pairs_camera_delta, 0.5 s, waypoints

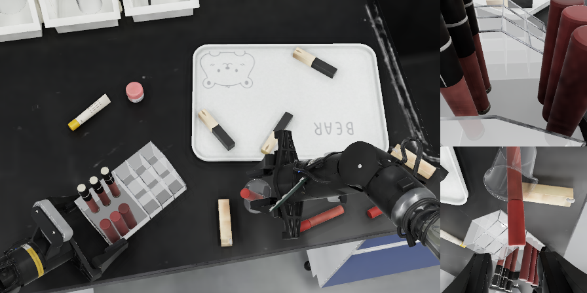R 60 68 883, -62 18 76, 7 98 -18, 32. L -210 133 973, 68 -38 62, 66 68 -32, 93. Camera 968, 0 -41 -91

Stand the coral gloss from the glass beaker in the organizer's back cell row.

R: position x=-12 y=+11 z=+34 rotation rx=+0.0 ry=+0.4 rz=+1.0 grip=-1 | L: position x=+0 y=+0 z=+0 rotation rx=-0.1 ry=+0.0 rz=-0.1 grip=-10
